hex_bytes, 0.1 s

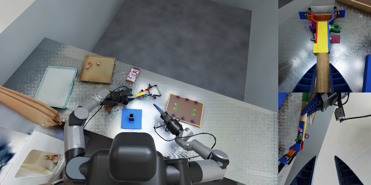R 137 1046 395, -65 1 76, -21 -96 -17, 36. L -32 1148 503, 74 62 26, 33 0 -94, 24. Camera 1193, 2 90 43, 100 -2 0

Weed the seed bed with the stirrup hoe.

800800800800800800A738078017FF800800800957
